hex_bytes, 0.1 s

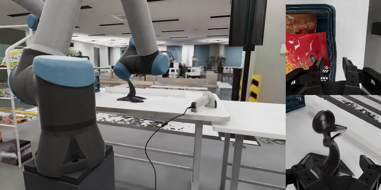R -59 82 970, -14 58 80, 93 -20 30, 85. L -519 35 1081, 0 100 1, -28 1 -96, 36. Camera 225, 0 19 98, 100 0 0

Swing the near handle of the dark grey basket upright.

80080080080080080000C8017FD81380080080093B
